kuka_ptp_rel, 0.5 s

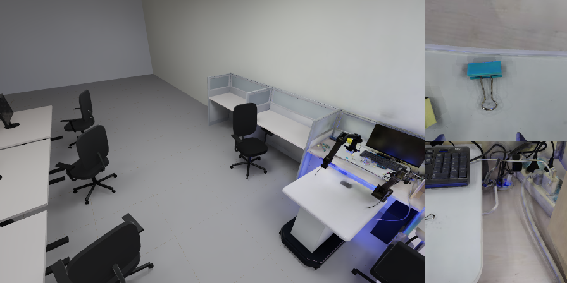R joints -1 16 20 -23 0 0, 239 -312 191, 94 -4 -34, -4 -100 0, 69. L joints -15 107 95 -77 0 154, 348 223 126, -2 1 -100, -22 98 1, 41. Camera -2172 -513 1573, 46 71 -54, 84 -55 0

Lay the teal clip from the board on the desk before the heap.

R: GRIP(69.6)
L: PTP_REL {A1 -1.64, A2 -3.37, A3 -13.59, A4 10.28, A5 0.09, A6 -2.40}
L: GRIP(41.8)
